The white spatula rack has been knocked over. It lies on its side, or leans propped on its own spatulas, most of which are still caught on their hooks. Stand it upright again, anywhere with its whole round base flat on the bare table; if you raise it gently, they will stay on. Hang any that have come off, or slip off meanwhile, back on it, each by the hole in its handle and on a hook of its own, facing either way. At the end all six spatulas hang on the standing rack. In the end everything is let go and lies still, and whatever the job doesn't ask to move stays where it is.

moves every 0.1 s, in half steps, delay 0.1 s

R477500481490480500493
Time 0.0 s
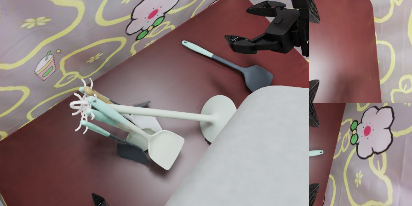C573 R548665353438559552564500577093e606654250 L447701246462560570589502546093e507625131

R454500461480458503493
R445498457478450501487
R443500456475452500490
R435500451477450497485
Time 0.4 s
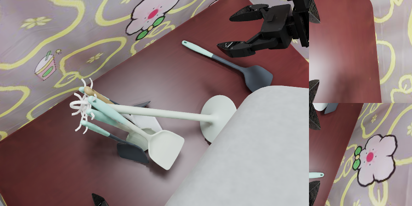C573 R539665344427564523540513591084e613651263 L447701246462560570589502546093e507625131

R431500448476450495489
R428500447474450494485
R429500449474450494489
R433500452476452493486
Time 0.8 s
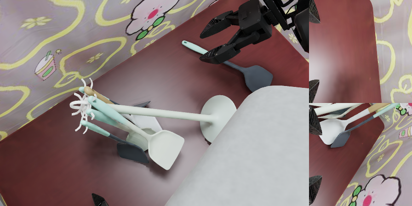C573 R525665333427566484507530595068e615645285 L447701246462560570589502546093e507625131

R436498455476452493490
R443496458474452494488
R448496463472452494491e449440600
R456498467472454494489e443438589
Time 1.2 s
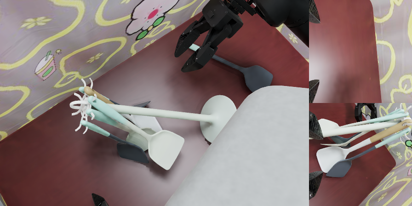C573 R512665322441562448476548584054e606637304 L447701246462560570589502546093e507625131

R463500474475456491492
R466502467476458493492
R463504465474460496495
R479506480485478497500e451476526
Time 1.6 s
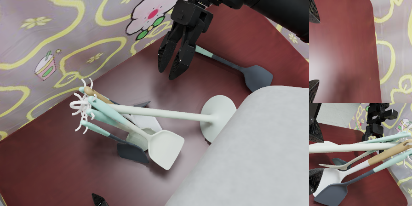C573 R505665315464551422454563562044e594629317 L447701246462560570589502546093e507625131

R493502497497494497500
R501500504
hold
hold
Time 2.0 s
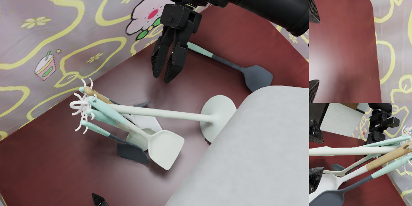C573 R503665313470548418451566557042e588626320 L447701246462560570589502546093e507625131

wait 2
R493512477490492500500
R484522450480484501500
R480528433476482501500
R482526439480484501500
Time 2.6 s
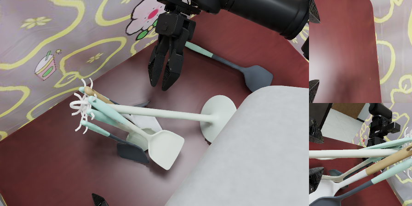C573 R501668307475541412447570548042e584628319 L447701246462560570589502546093e507625131

R486522446485490499500
R486518450492494500500
R489516453e500498502
R491514453e506492507
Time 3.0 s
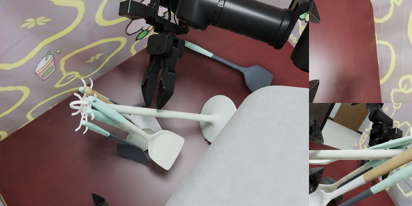C573 R498672296480533408445574538042e580630317 L447701246462560570589502546093e507625131

R501510477502498498460
R500502492500498500460
R500498500500500500468
R500498500500500500481
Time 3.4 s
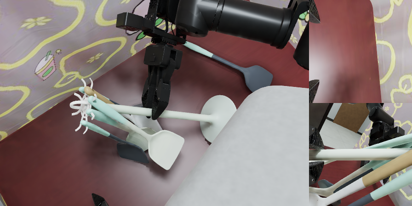C573 R498674292481533408445574538020e581629318 L447701246462560570589502546093e507625131

R500498500500500500481
R500498500500500500481
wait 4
R500488500497500507490
R500478500499500513490
R498472498498500517490
R495466497496498519490e519486510
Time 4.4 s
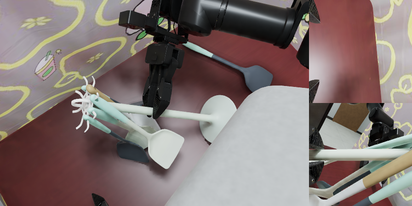C573 R498672292479533408442572538020e583629318 L447701246462560570589502546093e507625131

R498464498496498519490e521482512
R500464502498498519490
R501464504497502521490
R498462502495506524490
